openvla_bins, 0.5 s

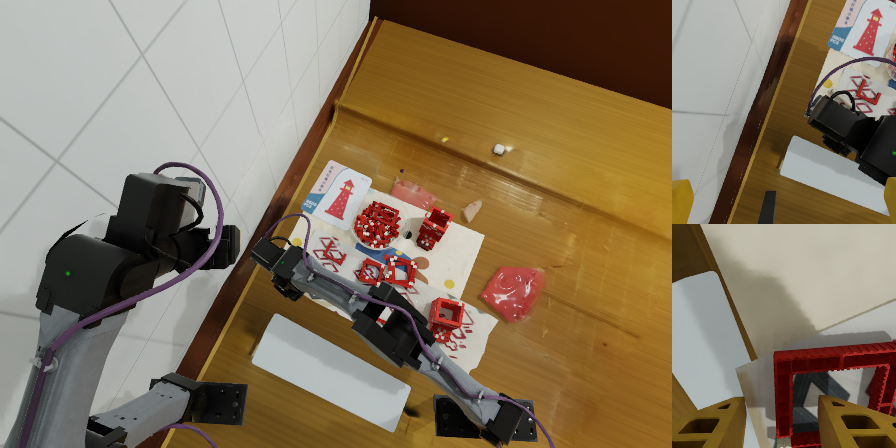R -95 156 991, -1 28 96, 66 -72 21, 32. L -227 21 620, 2 -12 99, 100 5 -2, 93. Camera 997, 1 -36 -93

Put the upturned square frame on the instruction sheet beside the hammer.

132 116 93 132 121 130 91 128 128 128 128 128 128 255
